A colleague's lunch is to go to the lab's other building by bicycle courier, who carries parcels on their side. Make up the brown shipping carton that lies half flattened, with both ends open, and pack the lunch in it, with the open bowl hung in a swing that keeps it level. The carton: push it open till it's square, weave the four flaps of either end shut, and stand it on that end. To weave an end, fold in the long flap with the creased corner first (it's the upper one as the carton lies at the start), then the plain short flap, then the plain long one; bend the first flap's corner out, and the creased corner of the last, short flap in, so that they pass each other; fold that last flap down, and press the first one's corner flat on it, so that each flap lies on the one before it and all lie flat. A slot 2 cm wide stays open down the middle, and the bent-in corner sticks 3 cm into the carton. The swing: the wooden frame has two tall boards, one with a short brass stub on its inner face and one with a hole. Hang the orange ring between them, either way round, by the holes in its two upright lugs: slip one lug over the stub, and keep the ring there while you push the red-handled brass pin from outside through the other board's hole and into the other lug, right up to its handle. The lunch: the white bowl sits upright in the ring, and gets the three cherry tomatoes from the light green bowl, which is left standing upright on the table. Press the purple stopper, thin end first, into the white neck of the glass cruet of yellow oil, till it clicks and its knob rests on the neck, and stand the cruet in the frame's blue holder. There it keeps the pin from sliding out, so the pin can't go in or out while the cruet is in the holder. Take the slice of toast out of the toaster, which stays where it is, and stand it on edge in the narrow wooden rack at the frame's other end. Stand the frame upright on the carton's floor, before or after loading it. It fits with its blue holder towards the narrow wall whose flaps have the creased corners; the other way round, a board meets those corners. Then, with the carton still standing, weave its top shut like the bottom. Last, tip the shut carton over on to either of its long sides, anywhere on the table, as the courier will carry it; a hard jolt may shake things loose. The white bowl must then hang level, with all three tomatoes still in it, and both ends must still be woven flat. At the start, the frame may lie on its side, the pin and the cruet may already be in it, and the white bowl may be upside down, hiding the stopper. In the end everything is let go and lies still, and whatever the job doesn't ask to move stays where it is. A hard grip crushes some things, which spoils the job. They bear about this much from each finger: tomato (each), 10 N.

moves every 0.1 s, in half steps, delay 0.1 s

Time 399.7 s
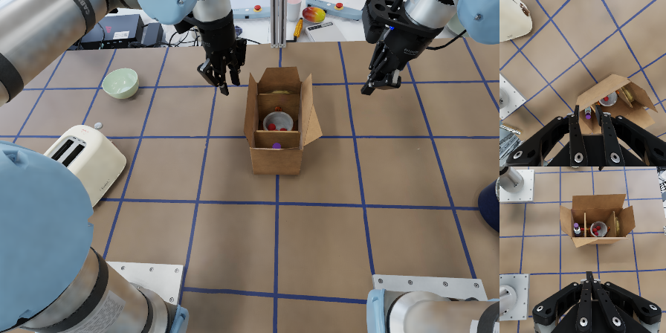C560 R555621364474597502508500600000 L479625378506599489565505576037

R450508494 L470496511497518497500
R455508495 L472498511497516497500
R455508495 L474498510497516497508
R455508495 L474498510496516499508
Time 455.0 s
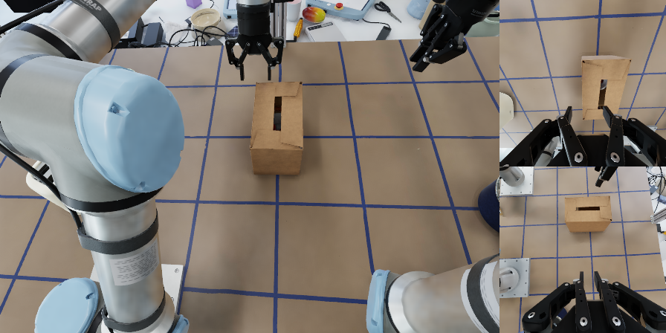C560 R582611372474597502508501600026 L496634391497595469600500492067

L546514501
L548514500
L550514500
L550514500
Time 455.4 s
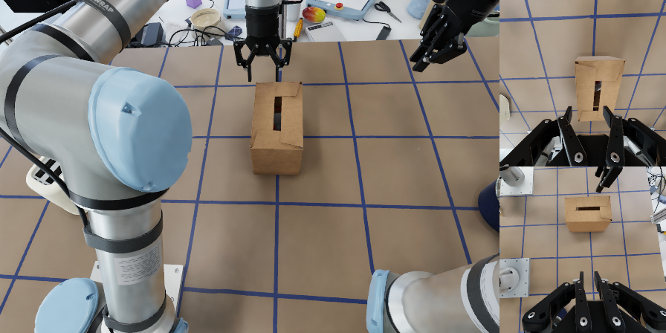C560 R582611372474597502508501600026 L501635391497595469600500492067

L548514500
L542514500
L540512501
L535512500
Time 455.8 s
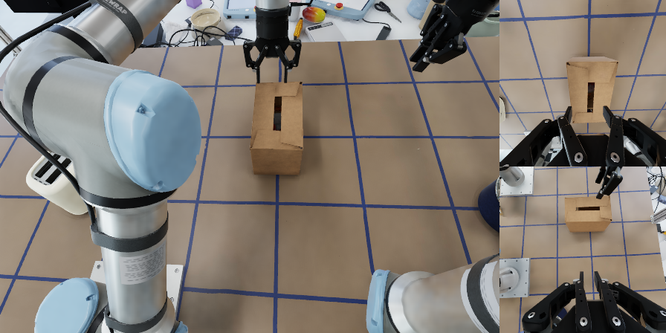C560 R582611372474597502508501600026 L507637391497595469600500492067

L534510500
L531510499
L529508500
L527508500
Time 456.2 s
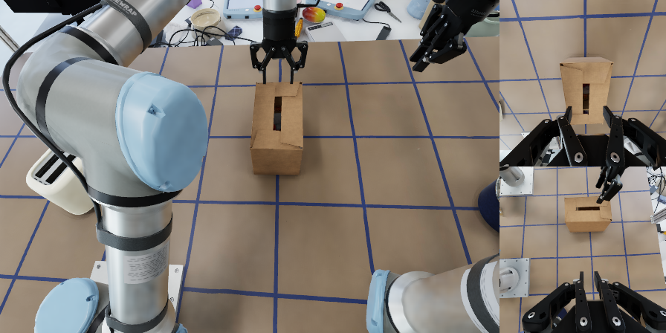C560 R582610372474597502508501600026 L510638391497595469600500492067

L525508501
L523506499
L521506500
L518506499
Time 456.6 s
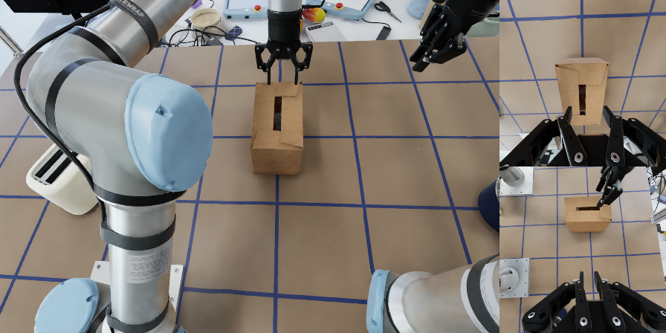C560 R582611372474597502508501600026 L513639391498595469600500492067

L516506499
L516506499
L515504500
L514504498
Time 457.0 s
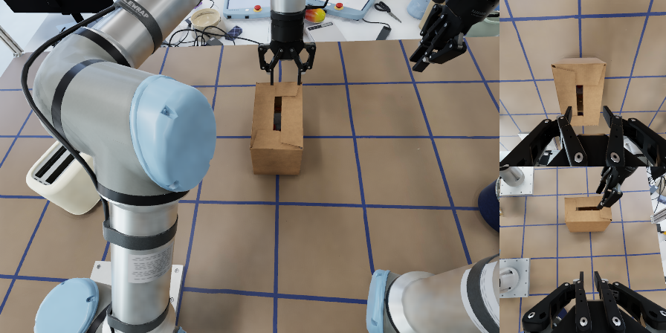C560 R582610372474597502508501600026 L515639391498595469600500492067

L512504498
L510504499
L510504499
L510504499
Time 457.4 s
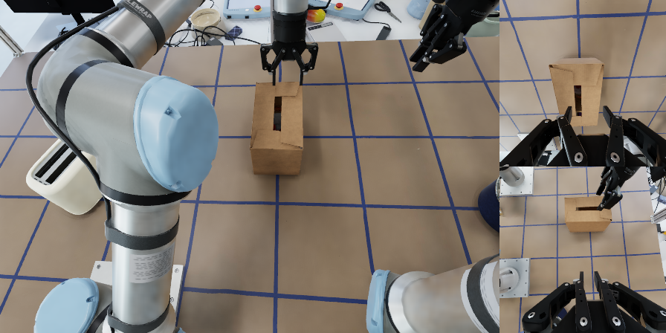C560 R582610372474597502508501600026 L516640391498595469600500492067

L510502499
L510502499
L510502499
L510504499
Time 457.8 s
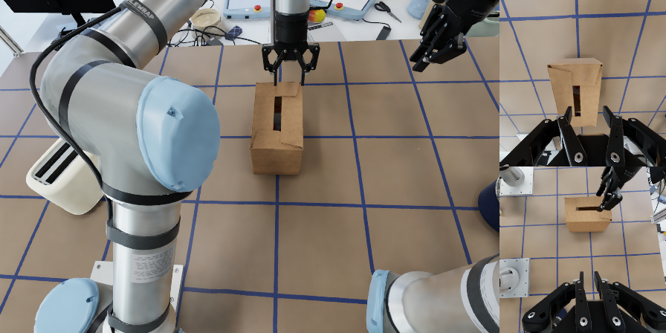C560 R582610372474597502508501600026 L517640391498595469600500492067

L510504499
L510504499
L508502500
L506502500
